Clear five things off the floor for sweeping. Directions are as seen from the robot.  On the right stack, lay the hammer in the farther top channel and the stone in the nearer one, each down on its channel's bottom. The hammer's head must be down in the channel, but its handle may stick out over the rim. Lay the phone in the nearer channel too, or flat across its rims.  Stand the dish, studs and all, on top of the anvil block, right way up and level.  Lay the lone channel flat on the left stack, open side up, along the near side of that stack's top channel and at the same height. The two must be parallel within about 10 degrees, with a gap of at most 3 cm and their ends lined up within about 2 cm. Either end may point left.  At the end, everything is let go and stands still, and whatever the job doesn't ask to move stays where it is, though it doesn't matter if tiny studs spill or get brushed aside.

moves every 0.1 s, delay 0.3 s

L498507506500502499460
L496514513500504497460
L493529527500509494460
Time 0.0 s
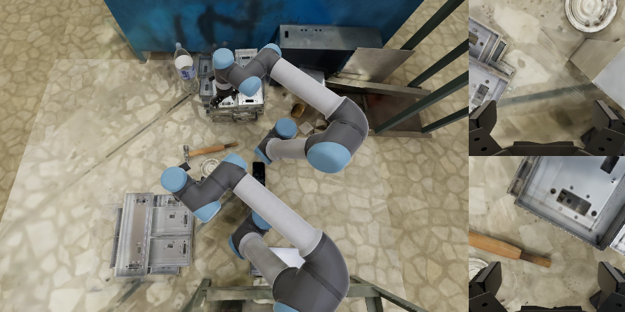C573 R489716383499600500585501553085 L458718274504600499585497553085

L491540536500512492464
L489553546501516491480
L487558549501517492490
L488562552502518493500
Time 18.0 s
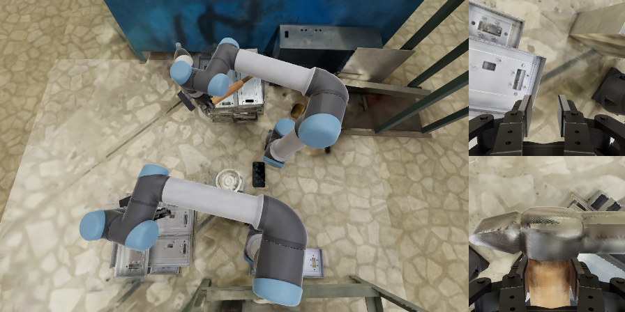C573 R473710381521596517435501576034 L431707250532594511589466530024

R518513532499470500490
R518514530499471501490
R518511529500471500490
R518510529502471500490
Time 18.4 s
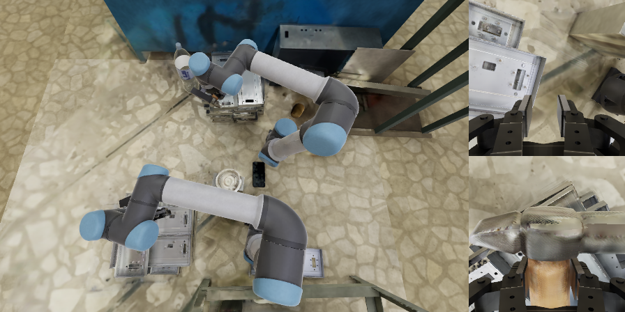C573 R481713395510597522409500542034 L431707250532594511589466530024

R516511526502474500490
R515515523501478500490
R510519515500486500490
R506522509500492500490
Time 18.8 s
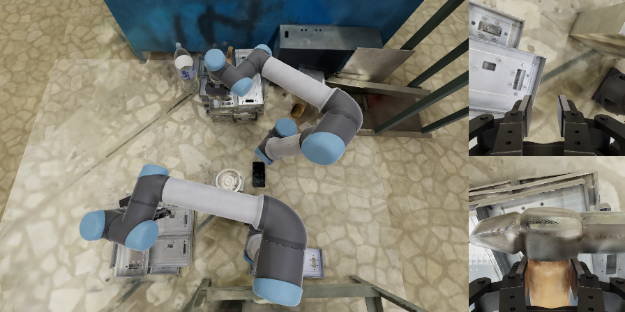C573 R487717405502597526400500507034 L431707250532594511589466530024

R502515503
R501508502
hold
hold
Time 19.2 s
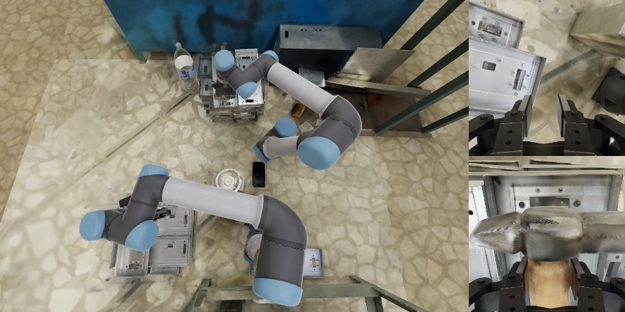C573 R489724408498597525400499494034 L431707250532594511589466530024

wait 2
R500510502
R500520502
R500530501500501499490
R500532501
R500526500
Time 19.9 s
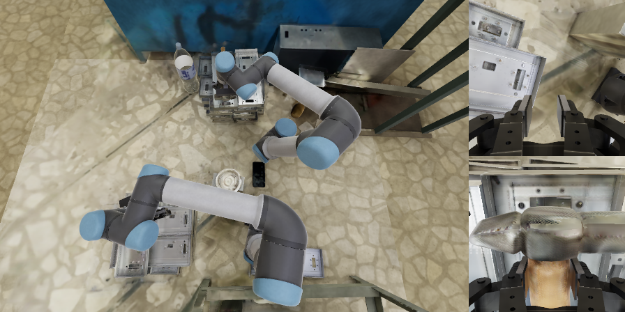C573 R489726409498597525400499494034 L431707250532594511589466530024

R500519500
R500509500500500500528
R500504500500500500528
R500500500500500500528
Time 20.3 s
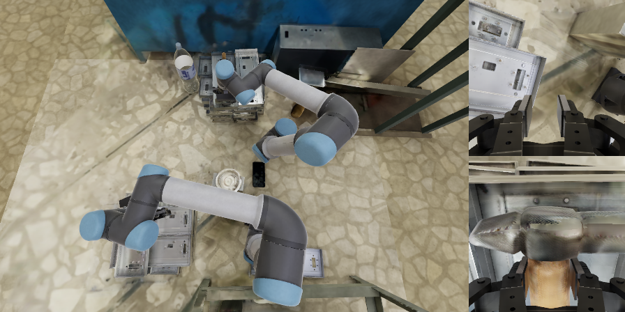C573 R489736409499597526400500495034 L431707250532594511589466530024

R500501500500500500520
R500501500500500500509
hold
hold
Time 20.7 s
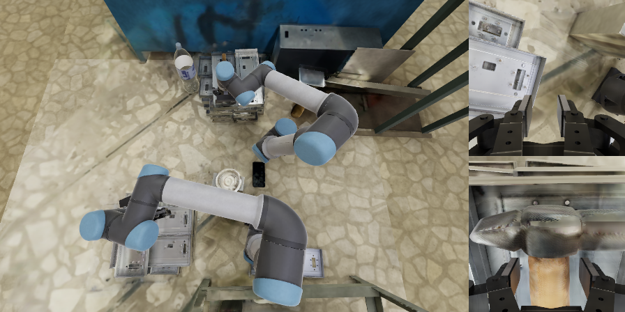C573 R489737409498597526400500495062 L431707250532594511589466530024

hold
R500492499
R500483499
R500467499 L508502497502495499518
R500458499 L516504494503490498518
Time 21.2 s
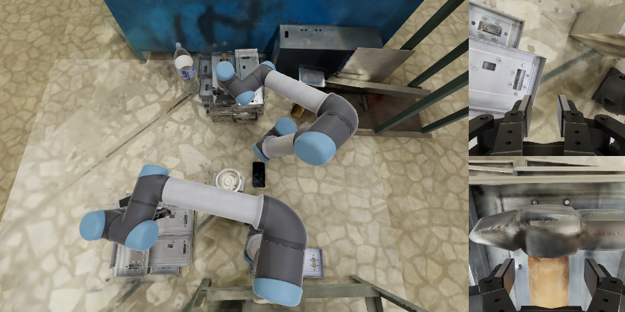C573 R489737409498597526400500495062 L431707250532594511589466530024

R501457508500501499500 L533509487507479496517
R501463517500503499500 L543511484509471494500
R503472540500509497500 L557515479511462492500
R505476557501513496500 L562516477511458490500
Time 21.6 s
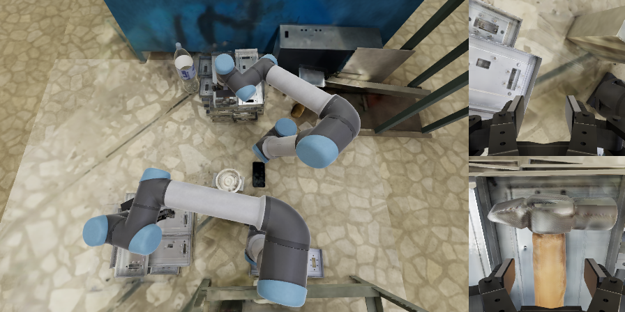C573 R489726409499597525400500495062 L435708249533593516586463536040

R507483573500516496500 L567518476510456489500
R508486576500515497500 L566518476509456489500
R509490579500515498500 L566519478507456488500
R509491579500515499500 L566520478506456487500
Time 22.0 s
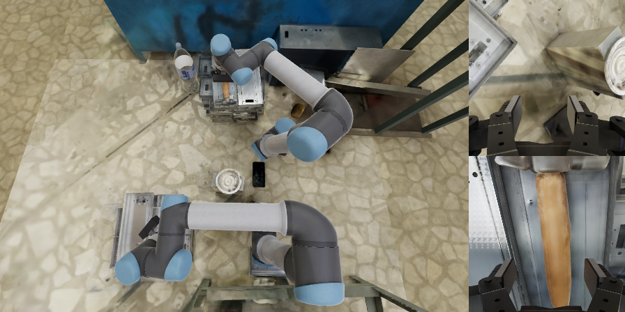C573 R491714427506596526400504508062 L457715240527585546552447567042

R509493580500515501500 L566521480505456486500
R509493580500514502500 L565522481504456486500
R508495573501512503500 L563523483502456485500
R507495566501511503500 L562523484501456484500
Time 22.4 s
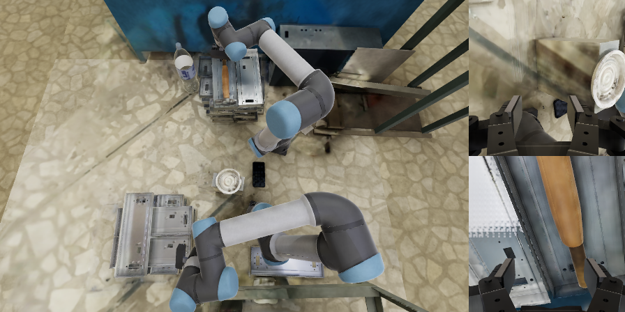C573 R493711452512596524403505525062 L478721233512578562508437578042

R506497548501508503500 L560524485501456483500
R505498536501506502500 L559524485501457483500
R503500517 L556524486502458481500
R501500509 L555524487503458480500
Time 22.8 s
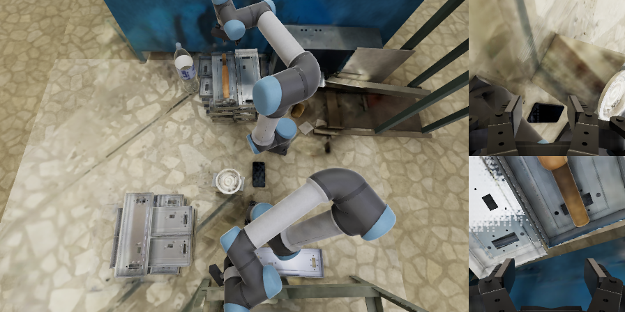C573 R496709477512597523408502539062 L500729227491576565455439565042

L553524487504458479500
L553524487505458479500
L553523487506459480500
L553523488507458481500
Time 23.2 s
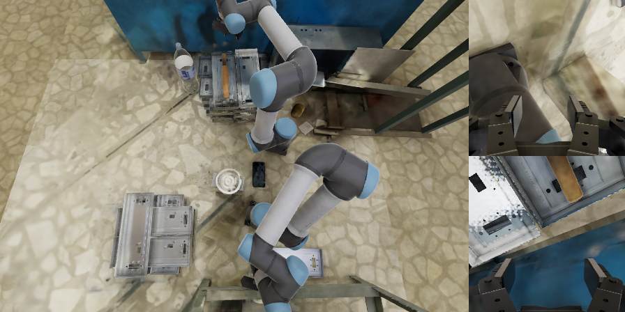C573 R497709483511597524409500542062 L520738221477578558416454528042

L553523488507458483500
L553524488507456483500
L553524488506456486500
L553524489506455487500
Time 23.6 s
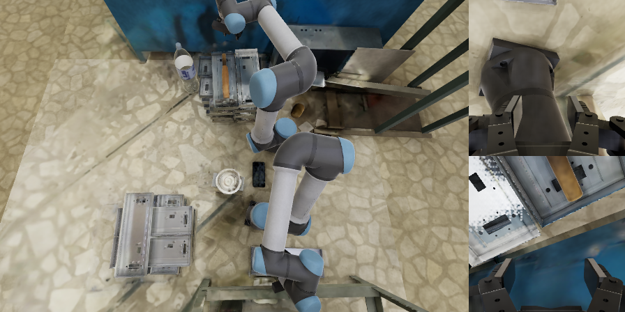C573 R497709484511597523409500542062 L542747215467582548407479471042

L553525490504455491500
L552525489504454492500
L549528489502455495500
L546530490501455497500
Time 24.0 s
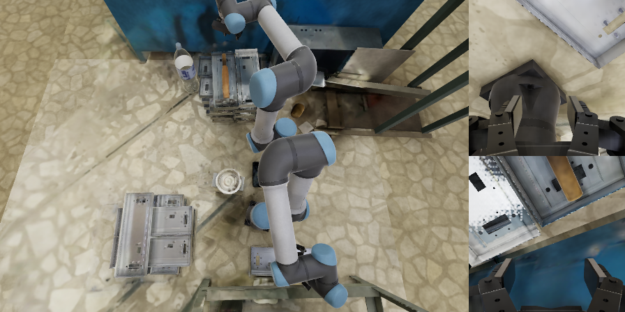C573 R497709484511597523409500542062 L559754211459584535430495429042

L531536493500463499500
L518539495500471500500
L499535498500486500500
L491528500500495500500
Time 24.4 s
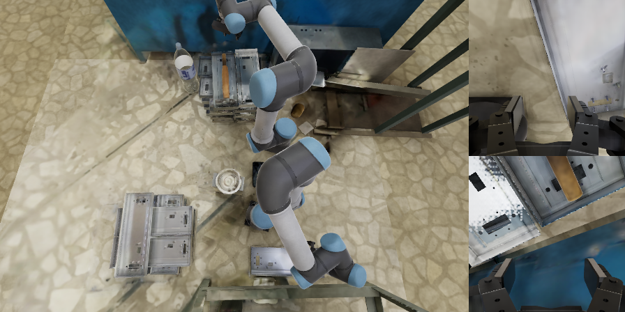C573 R497709484511597523409500542062 L576764207451587511478500402042

L489515502
L494507501
hold
hold
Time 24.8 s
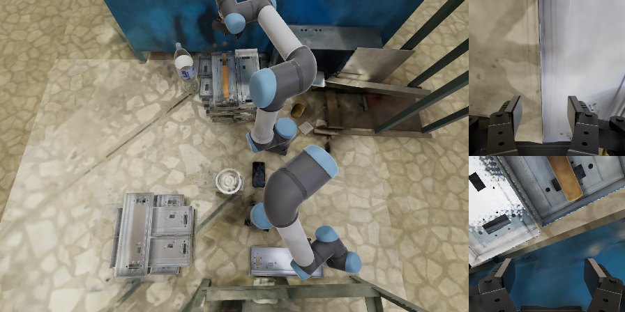C573 R497709484511597524409500542062 L577777207451587502496500400042

L494508502
L490515503
L485523503
L484525501
L486522501
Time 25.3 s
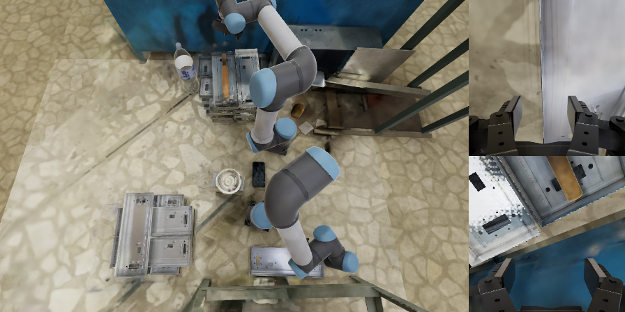C573 R497709484511597524409500542062 L575779207450587502496500400042

L490517501
L495509501
L497504500
hold
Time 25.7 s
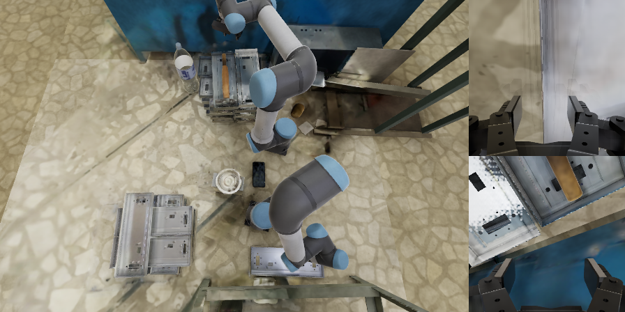C573 R497709484511597524409500542062 L571787207450587502496500400042

hold
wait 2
L499500500500500501460
L499500500500500501460
L499499500500500500460
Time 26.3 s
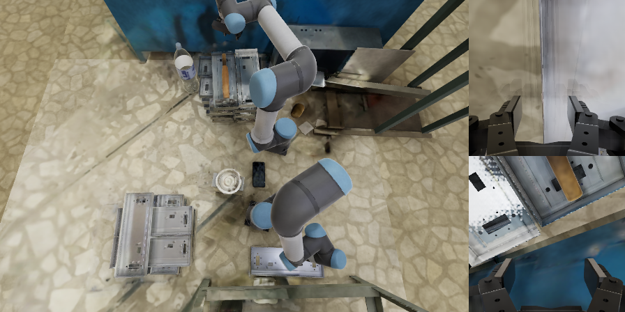C573 R497709484511597524409500542062 L570788207450587502496500400042

L500497500500499500475
L500497500500499500491
hold
hold
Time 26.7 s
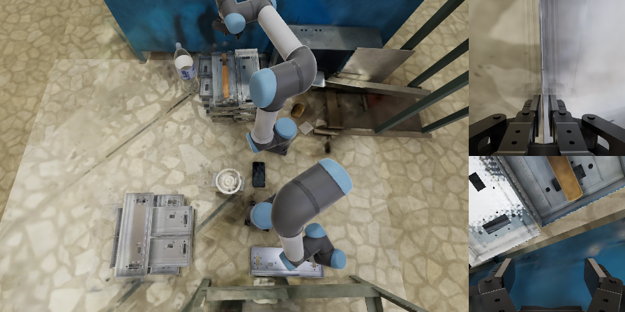C573 R497709484511597524409500542062 L570787207450587502496500400003

hold
L501492499
L501485499
L498474501499501500497
L494469504499502500497
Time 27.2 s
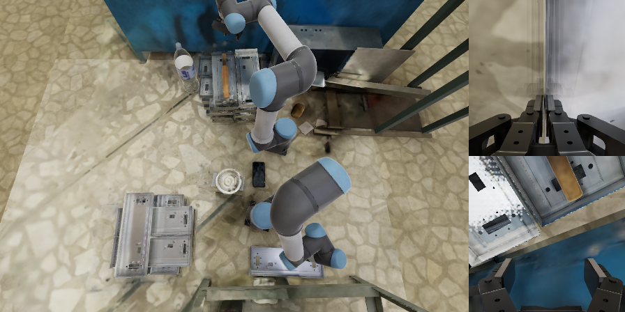C573 R497709484511597524409500542062 L569787208450586502497500400003

L479466509501500500497
L465468513504496501497
L445469514508498502497
L434469514510502504497
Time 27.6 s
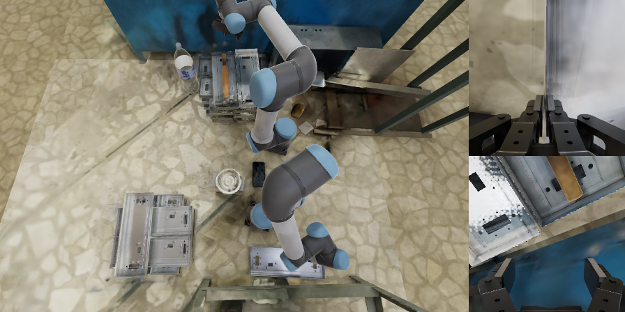C573 R497709484511597524409500542062 L567777209449586503496501400003

L429468514514509504497
L432467515516512504497
L438461517515513503497
L442455518512512502497
